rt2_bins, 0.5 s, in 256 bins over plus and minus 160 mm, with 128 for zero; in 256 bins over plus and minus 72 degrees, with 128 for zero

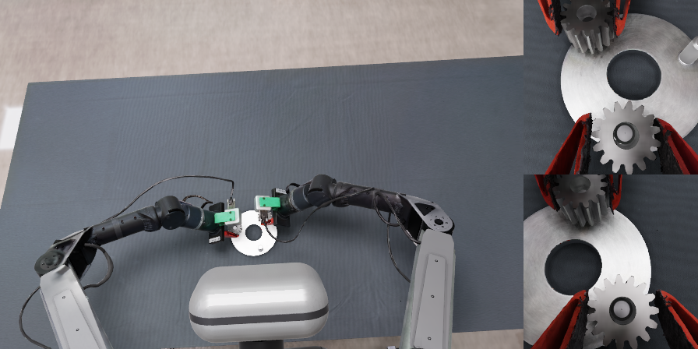R 433 -29 39, 2 64 -77, 100 -2 0, 42. L 405 64 37, -1 -64 -77, -100 2 0, 42. Camera 75 -12 1193, 39 -1 -92, -7 -100 -2

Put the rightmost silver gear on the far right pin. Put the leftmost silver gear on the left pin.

0 127 128 122 128 128 128 92 128 128 123 128 128 128 92
